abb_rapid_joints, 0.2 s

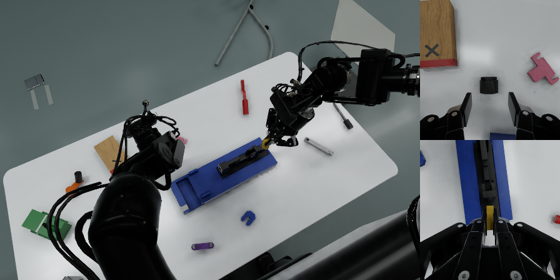R joints 83 -34 -15 73 -124 17 44, 388 -157 96, 5 41 -91, 100 -9 1, 10. L joints -94 3 49 -51 0 -23 27, 503 169 61, 33 4 -94, 11 -99 0, 54. Camera 136 167 847, 40 -20 -89, -45 -89 0
T_ROB_R: MoveAbsJ [82.6,-34.4,-14.9,72.9,-124.3,16.7,44.3], vmax, fine, tool0;
T_ROB_R: g_MoveTo 10.3;
T_ROB_L: MoveAbsJ [-93.7,2.7,49.2,-51.2,0.4,-23.1,26.9], vmax, fine, tool0;
T_ROB_L: g_MoveTo 53.6;

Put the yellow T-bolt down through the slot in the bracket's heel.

T_ROB_R: MoveAbsJ [84.2,-32.0,-18.5,71.1,-123.6,14.0,44.0], vmax, fine, tool0;
T_ROB_R: g_MoveTo 0.0;
T_ROB_L: g_MoveTo 53.9;
